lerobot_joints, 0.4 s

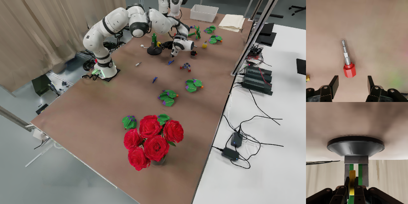R joints 21 58 24 -82 31 87 41, 263 -31 94, -93 16 -32, -16 -99 -2, 12. L joints -123 4 73 -147 9 126 23, 258 295 95, -12 37 -92, -97 -22 3, 56. Camera 859 -1159 866, -32 51 -80, 86 50 -3
{"right_j1.pos": 21.3, "right_j2.pos": 58.0, "right_j3.pos": 24.4, "right_j4.pos": -81.5, "right_j5.pos": 31.1, "right_j6.pos": 86.9, "right_j7.pos": 40.5, "right_grip.pos": 14, "left_j1.pos": -122.6, "left_j2.pos": 3.8, "left_j3.pos": 72.9, "left_j4.pos": -146.7, "left_j5.pos": 8.7, "left_j6.pos": 126.1, "left_j7.pos": 22.9, "left_grip.pos": 64}

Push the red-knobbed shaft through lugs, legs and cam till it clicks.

{"right_j1.pos": 21.7, "right_j2.pos": 57.4, "right_j3.pos": 24.1, "right_j4.pos": -82.2, "right_j5.pos": 30.9, "right_j6.pos": 87.2, "right_j7.pos": 41.4, "right_grip.pos": 0, "left_j1.pos": -115.1, "left_j2.pos": 10.1, "left_j3.pos": 68.7, "left_j4.pos": -148.5, "left_j5.pos": 1.8, "left_j6.pos": 130.4, "left_j7.pos": 23.7, "left_grip.pos": 64}
